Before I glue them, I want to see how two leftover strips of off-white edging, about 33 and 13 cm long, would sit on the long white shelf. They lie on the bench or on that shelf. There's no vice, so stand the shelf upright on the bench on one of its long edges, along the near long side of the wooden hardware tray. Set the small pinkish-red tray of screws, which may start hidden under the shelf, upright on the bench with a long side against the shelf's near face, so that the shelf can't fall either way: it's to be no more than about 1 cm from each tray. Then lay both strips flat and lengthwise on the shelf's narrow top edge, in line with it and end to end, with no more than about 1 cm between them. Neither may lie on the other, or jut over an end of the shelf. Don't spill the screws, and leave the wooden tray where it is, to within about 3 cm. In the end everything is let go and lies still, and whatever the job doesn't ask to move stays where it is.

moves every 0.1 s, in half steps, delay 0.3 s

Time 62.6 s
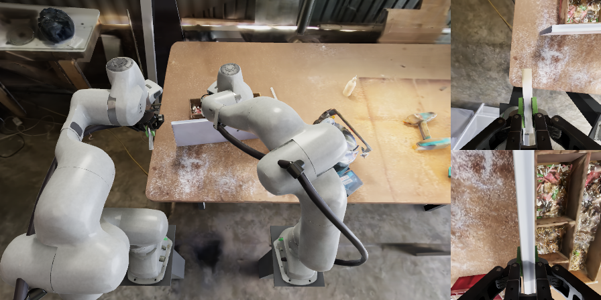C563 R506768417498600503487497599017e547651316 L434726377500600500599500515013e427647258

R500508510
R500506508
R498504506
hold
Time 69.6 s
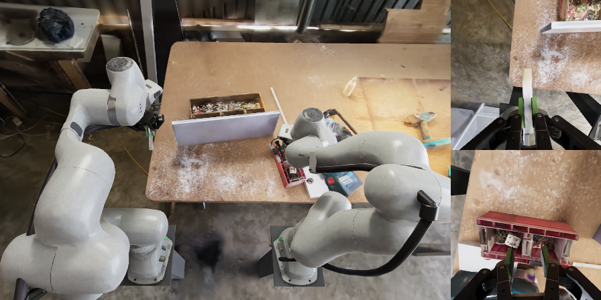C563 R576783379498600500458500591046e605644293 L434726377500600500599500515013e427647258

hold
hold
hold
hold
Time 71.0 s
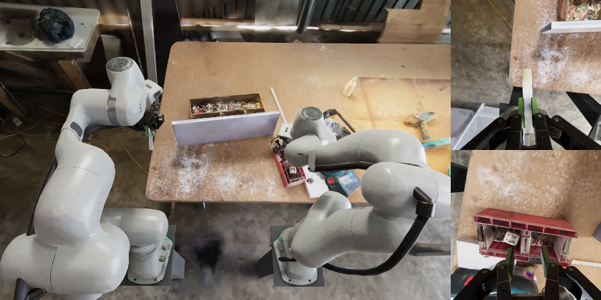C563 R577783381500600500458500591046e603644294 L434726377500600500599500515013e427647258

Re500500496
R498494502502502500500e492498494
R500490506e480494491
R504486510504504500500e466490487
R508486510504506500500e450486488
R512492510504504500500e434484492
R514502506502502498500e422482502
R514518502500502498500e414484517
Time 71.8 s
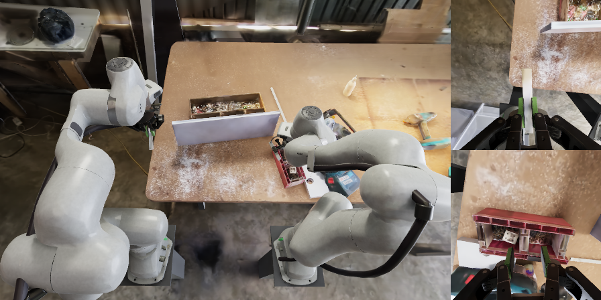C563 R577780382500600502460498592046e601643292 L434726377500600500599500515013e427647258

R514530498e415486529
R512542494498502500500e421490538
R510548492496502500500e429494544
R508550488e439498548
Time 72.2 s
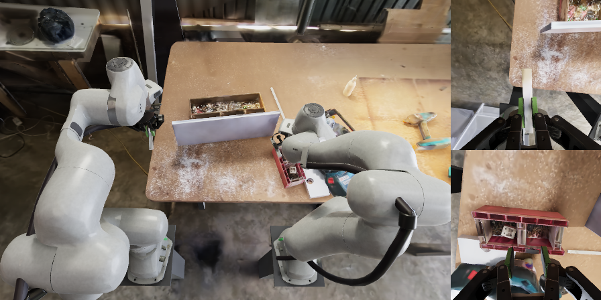C563 R578778383501600503463497593046e593641290 L434726377500600500599500515013e427647258

R506550488496502504500e451500548
R504546488496502506500e463502543
R502542488496500506500e475502539
R502534490e483502531
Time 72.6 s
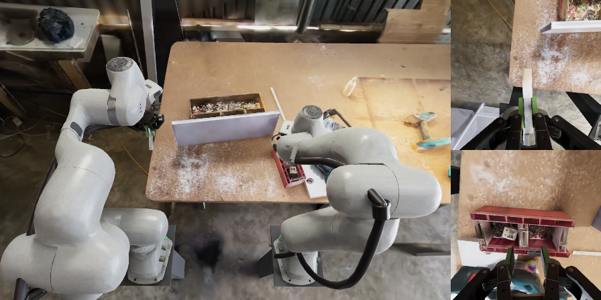C563 R579783382502600502466499594046e583640294 L434726377500600500599500515013e427647258

R500526492e491502524
R500520494
R500518496
R500516496
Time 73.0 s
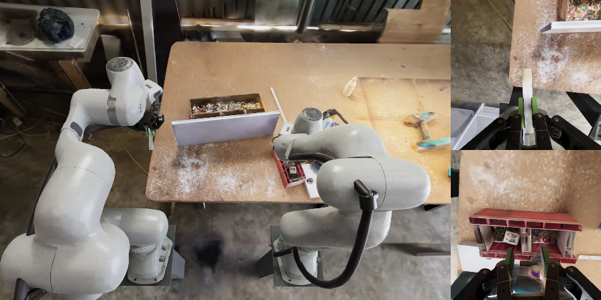C563 R579786381502600500467501594046e580640297 L434726377500600500599500515013e427647258

R500516496
R500516496
R500512496
R500508498
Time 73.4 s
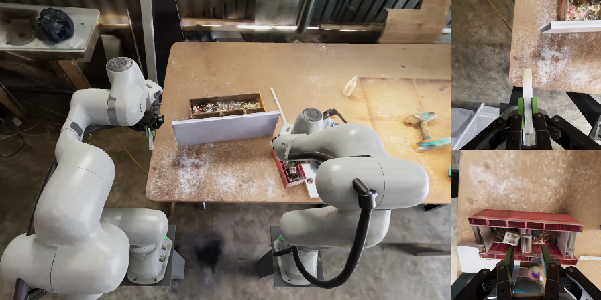C563 R579786381500600500467500594046e579640298 L434726377500600500599500515013e427647258

hold
hold
hold
R500496500
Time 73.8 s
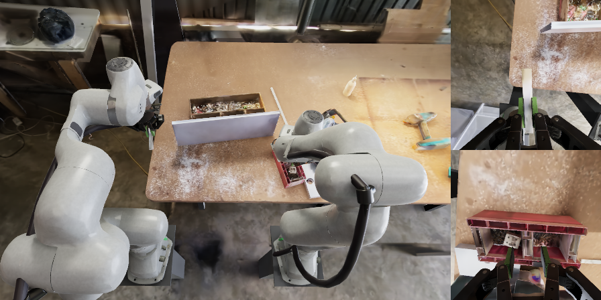C563 R579788381500600500466500594046e579640299 L434726377500600500599500515013e427647258

R500496500
R500496500
R500496500
R500496500
R500496500
R500496500
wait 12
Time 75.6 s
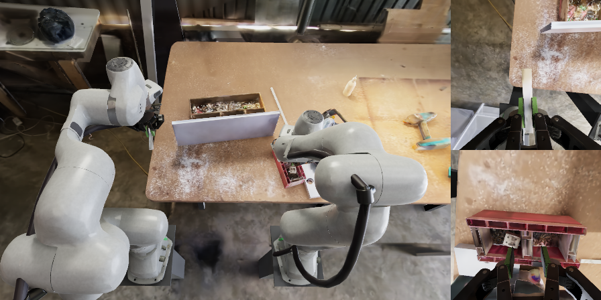C563 R579788381500600500466500594046e579640299 L434726377500600500599500515013e427647258

hold
R500510498
R500522498
R500532498
R500540500
R500546502
R500548504
R500548504
R500540506
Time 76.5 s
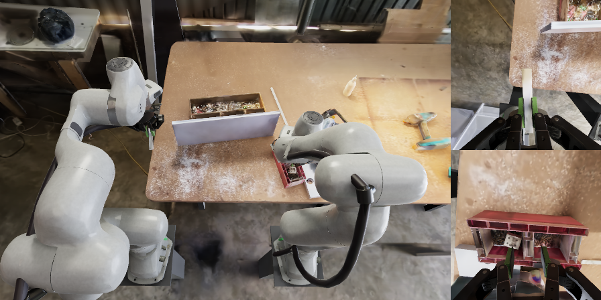C563 R579789380500600500466500594046e579640300 L434726377500600500599500515013e427647258

R500538506
R500538506
R500534508
R500532508
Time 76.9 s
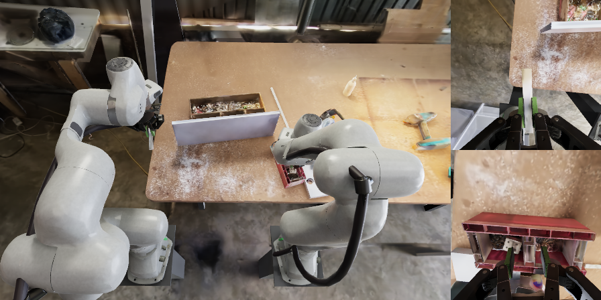C563 R579792380500600500466500594046e579641304 L434726377500600500599500515013e427647258

R500528508
R500524508
R500522508
R500522508500502498490
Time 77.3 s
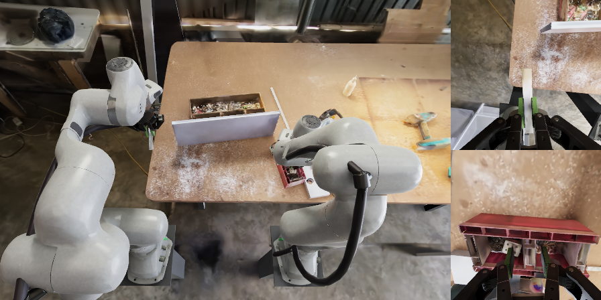C563 R579794380500600500466500594046e579641306 L434726377500600500599500515013e427647258

R500520506500502498490
R500516506498502498460
R500508506498502498464
R500500508500502498465
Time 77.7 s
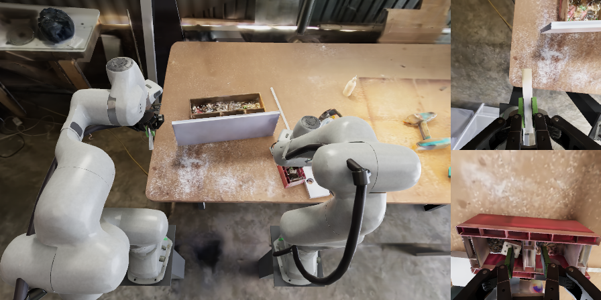C563 R579796380499600500466500594037e579642308 L434726377500600500599500515013e427647258

R502498502500502498478
R502498500500500500478
R502498502500500500478
R502492500
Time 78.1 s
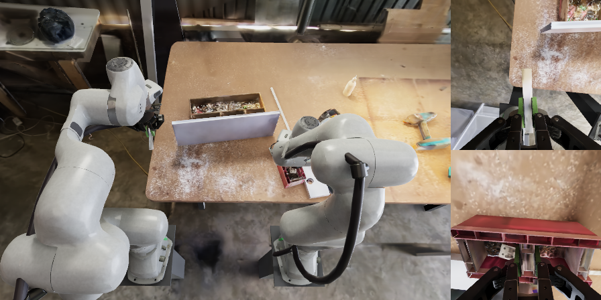C563 R579797381500600500466500594023e579642310 L434726377500600500599500515013e427647258

R502486500
R502468500
R502448500
R480428495500492500490
R458410491502484500490
R427406484504466500490
R407408481508452502490
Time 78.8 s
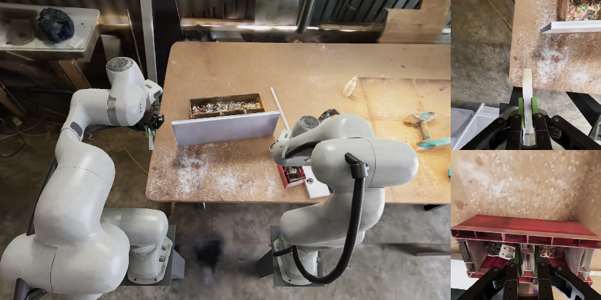C563 R579797380500600498466502594023e579642309 L434726377500600500599500515013e427647258

R397420479510442502490
R399434475510438504490
R399446473508436504490
R397452477506436504490
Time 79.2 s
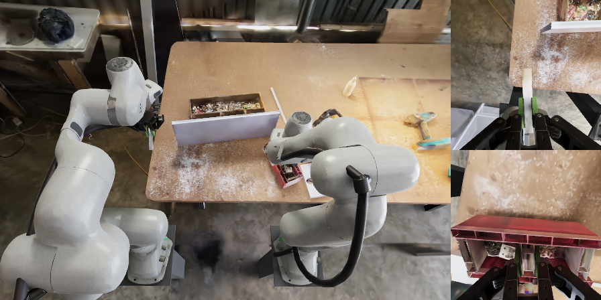C563 R568791378501600496449504586023e577641304 L434726377500600500599500515013e427647258

R392452487506438504490
R384452498506438506490
R376452512506438506490
R371454526504436506490
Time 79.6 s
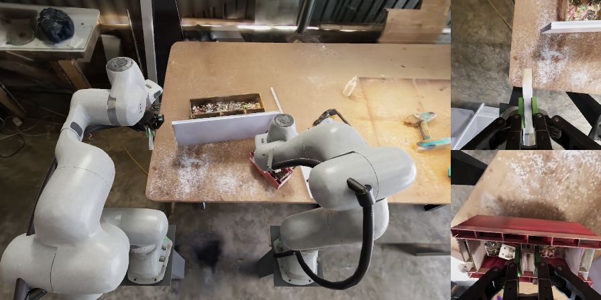C563 R552790375502600497424504565023e575640300 L434726377500600500599500515013e427647258

R371460536502436506490
R371466542502436506490
R377474546500438504490
R383476546500438504490
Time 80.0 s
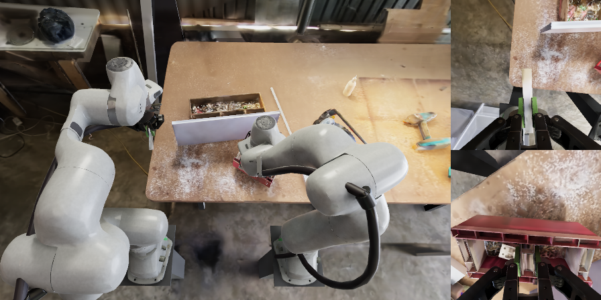C563 R535788374502600499407502538023e571641302 L434726377500600500599500515013e427647258

R394478551502440502490
R402476555502440502490
R414476563504446500490
R424474568504452500490
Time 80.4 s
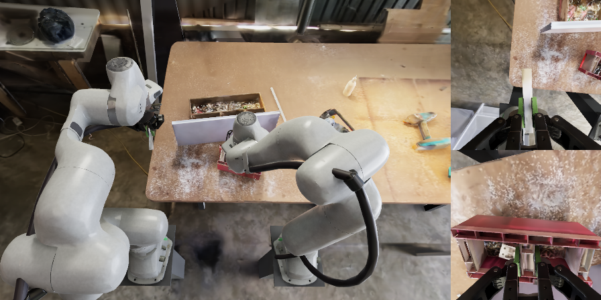C563 R518790379500600498400500508023e566643311 L434726377500600500599500515013e427647258

R438474572504462500490
R450472572504468500490
R464470565504478500490
R474466561504484500490
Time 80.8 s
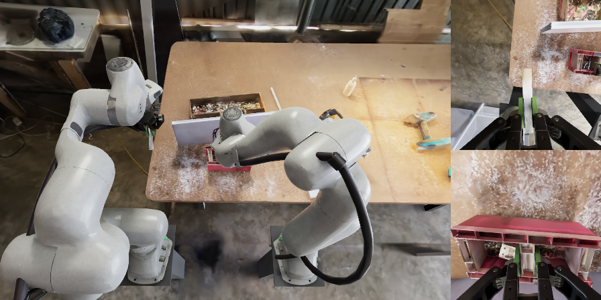C563 R507792386500600498401500485023e561647320 L434726377500600500599500515013e427647258

R485462548506488500490
R493456542506490500490
R497452530506492500490
R499450524506494500490e520486483
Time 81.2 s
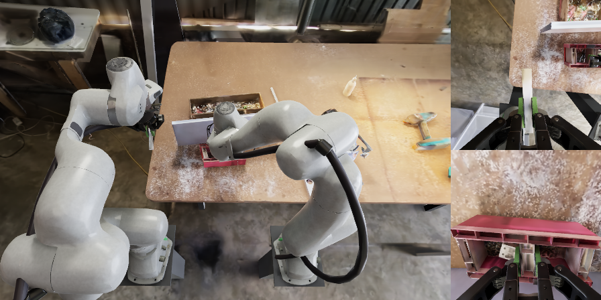C563 R502795392500600497402499478023e559651326 L434726377500600500599500515013e427647258

R499448520506494498490e519484479
R498448516506494498490
R498450516506496498490
R494450514506498500490
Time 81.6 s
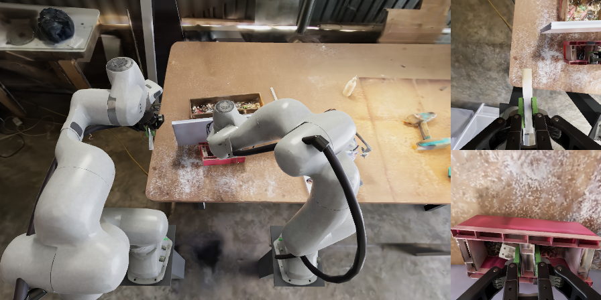C563 R502795394499600497403499477023e559652328 L434726377500600500599500515013e427647258

R496454512
R500460506
R506470500
R508484496
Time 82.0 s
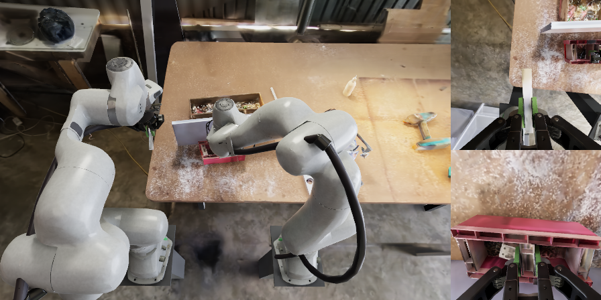C563 R501793396499600498403499475023e560652328 L434726377500600500599500515013e427647258

R508496494
R508506492
R506510492
R502508496
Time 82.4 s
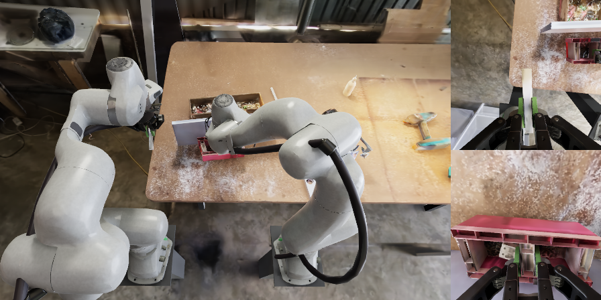C563 R501788397500600500403500475023e561650326 L434726377500600500599500515013e427647258

R498504502
R494500504
R494498506
R496500504
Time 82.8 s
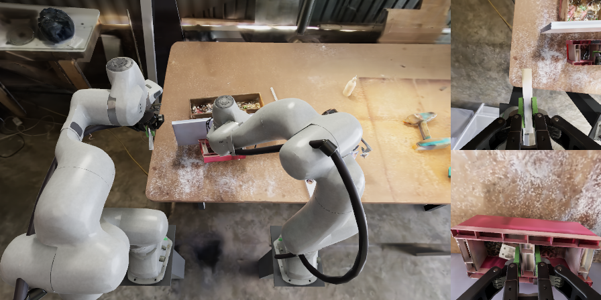C563 R503789395501600499403500475023e561650325 L434726377500600500599500515013e427647258

hold
hold
hold
R498512510
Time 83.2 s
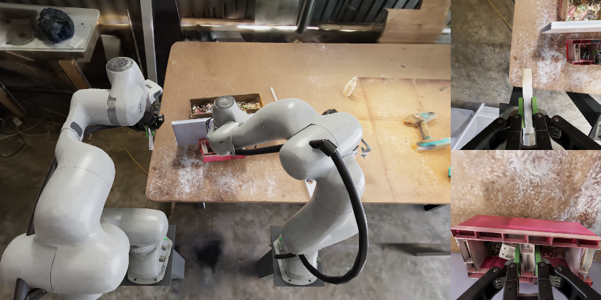C563 R502789396500600500403500475023e561650326 L434726377500600500599500515013e427647258

R497522520
R495530528
R493538534
R491540534
R489540534e498532554
R487536530e500530552
R487532526
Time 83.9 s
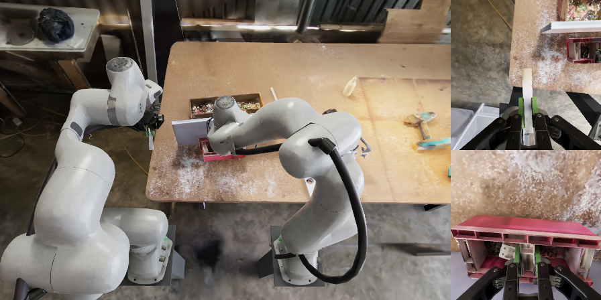C563 R503791398500600500403500475023e561651328 L434726377500600500599500515013e427647258

R485528520
R484526514
R484524510
R484524508
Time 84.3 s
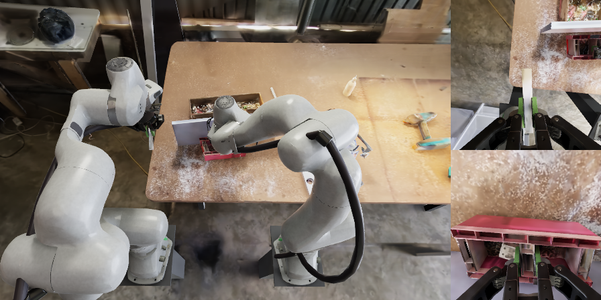C563 R503794400500600501403501475023e561653331 L434726377500600500599500515013e427647258

R486524508e505520532
R486526508e505520534
R486524508
R486520510
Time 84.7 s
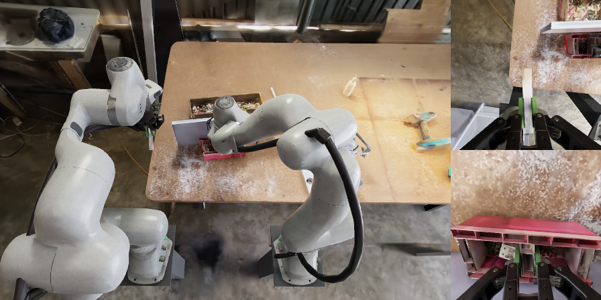C563 R503796401501600501403501475023e561654333 L434726377500600500599500515013e427647258

R486518510
R484514510
R484514508
R484514508
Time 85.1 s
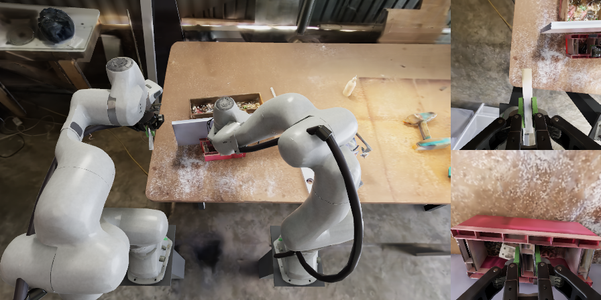C563 R503797401501600501403501475023e562655334 L434726377500600500599500515013e427647258

R488514506
R492512504
R496508502
R500508498
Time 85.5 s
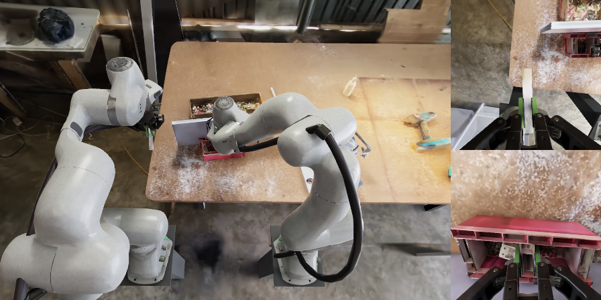C563 R502797402500600500403500475023e562655335 L434726377500600500599500515013e427647258

R502508496
R502508496
R502508496
R502506496498498500522
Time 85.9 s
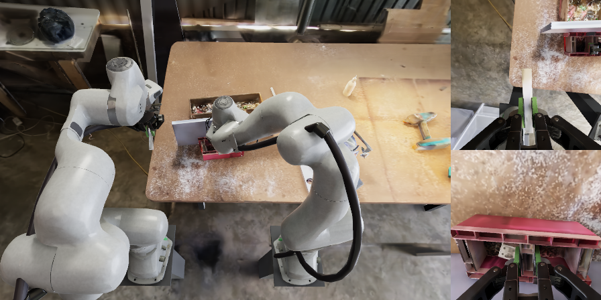C563 R501798403499600500403500475023e561656336 L434726377500600500599500515013e427647258

R502504496498498500522
R502500496498498500522
R504500494498498500515
R508496490
R512490486
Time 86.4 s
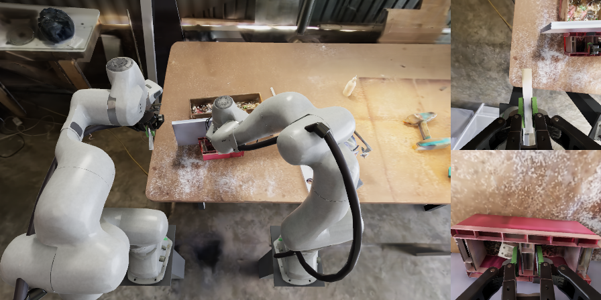C563 R500797403499600501403499475041e562656336 L434726377500600500599500515013e427647258

R513466480
R517442475496500498500e525468457
R535406461496514498500e532446419
R553380450496528498500
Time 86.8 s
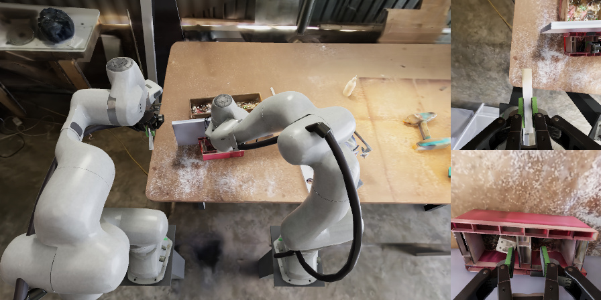C563 R499795404498600501403499475044e563655335 L434726377500600500599500515013e427647258

R574366446496548498500
R590360441498560496500
R603364451498572496500
R607368461498580496500
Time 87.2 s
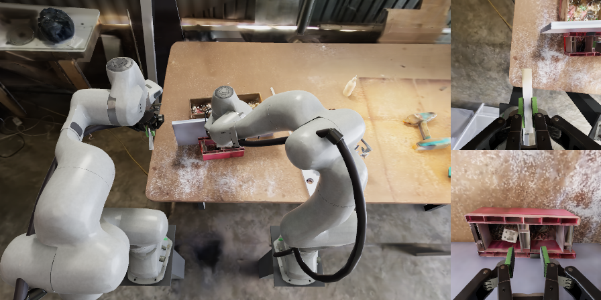C563 R500782404497600500401497483044e566651329 L434726377500600500599500515013e427647258

R610380483498586498500
R608392503498588500500
R605410529498590502500
R596424551496592504500
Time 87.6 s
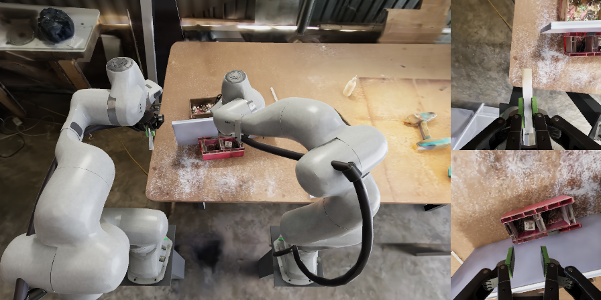C563 R514758403500600500403500524044e569643310 L434726377500600500599500515013e427647258

R586444575496592506500
R581462594494592508500
R577486610494590506500
R574508622492588506500
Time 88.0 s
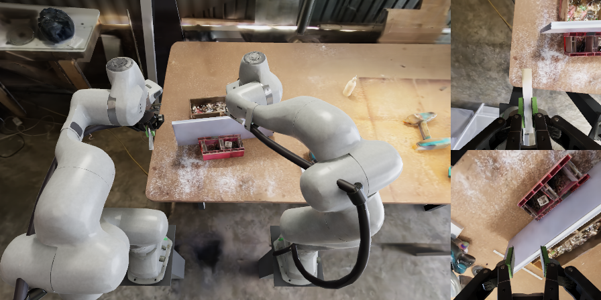C563 R529744410502600502421500561044e570641303 L434726377500600500599500515013e427647258

R570534626492588506500
R568548626492588506500
R566564618492588504500
R565572610492588504500
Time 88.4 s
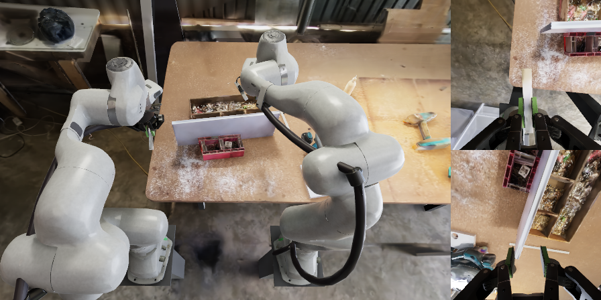C563 R544738428501600503464497593044e574644314 L434726377500600500599500515013e427647258

R561580596494588502500
R561586586494588502500
R556594572494586502495
R554602566496586500495
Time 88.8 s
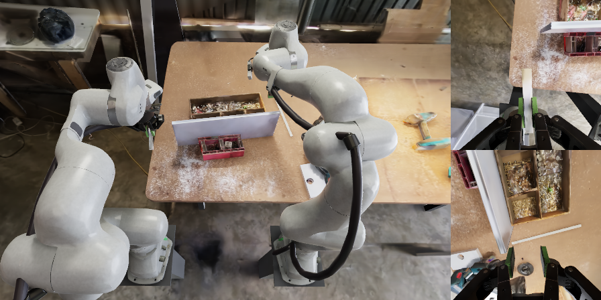C563 R555746446500600502511498599044e578650330 L434726377500600500599500515013e427647258

R554612558498586500495
R552620552498586500500
R551628542498586500500
R549634539500584500500
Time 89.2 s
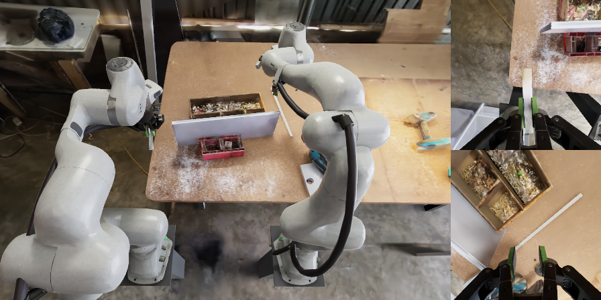C563 R565757455499600500551500586039e581657340 L434726377500600500599500515013e427647258

R541632529500574500500
R533628523500566502500
R518614515498552502500
R510600512498540504500
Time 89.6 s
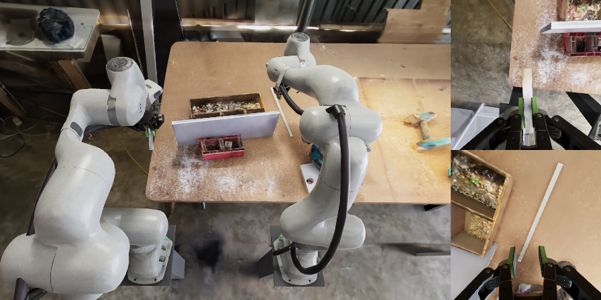C563 R575775461501600500583499555039e582665350 L434726377500600500599500515013e427647258

R502582508500528504500
R496570506500518504500
R494552502500512504500
R490540500500508504500
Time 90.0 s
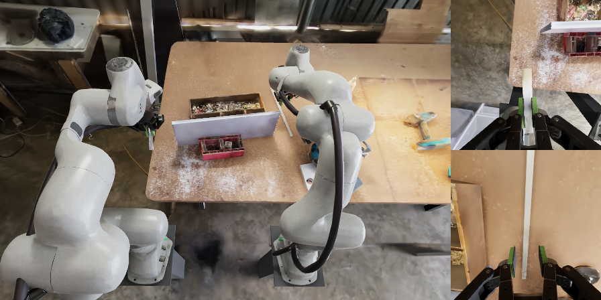C563 R581793464501600500595499530039e583674357 L434726377500600500599500515013e427647258

R490526498
R490518496
R490514496
R490514496
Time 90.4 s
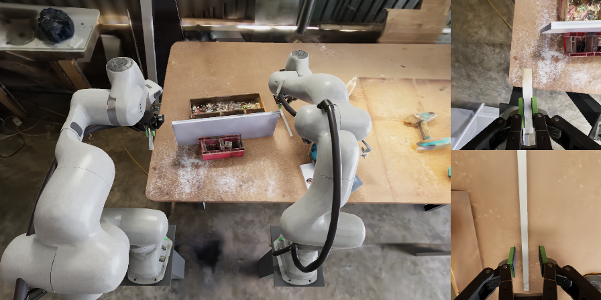C563 R581798464501600500596499526039e583677359 L434726377500600500599500515013e427647258

R492514496
R492514494
R494514494
R496510496
R498506496
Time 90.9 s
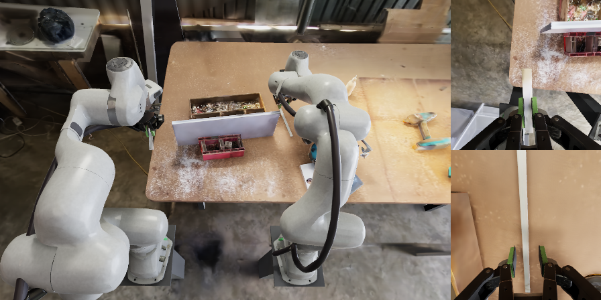C563 R580798465500600500597500525039e583677359 L434726377500600500599500515013e427647258

R500502496
R502498496
R502498496
R502498496
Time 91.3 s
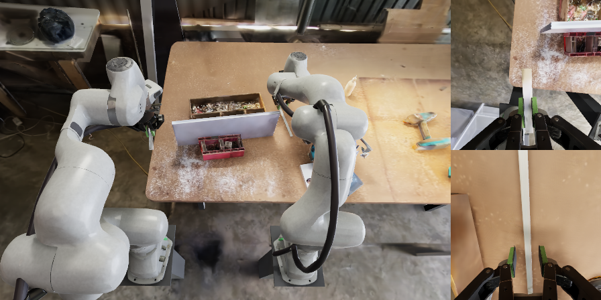C563 R579800464500600500597500524039e581678360 L434726377500600500599500515013e427647258

R500498496
R500498496
R500498496
R500498496
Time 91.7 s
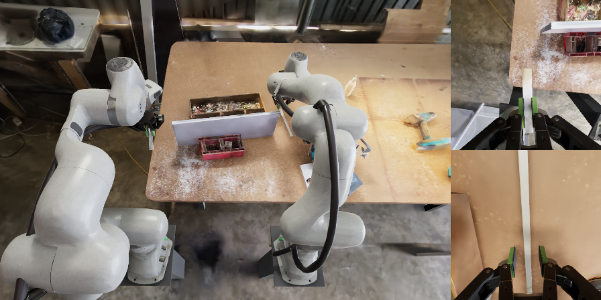C563 R580800464500600500597500525039e581678360 L434726377500600500599500515013e427647258

R500498496
R500498496
R500496496
R500496498
R500496498
R500496498
R500496498
R500496498
R500496498
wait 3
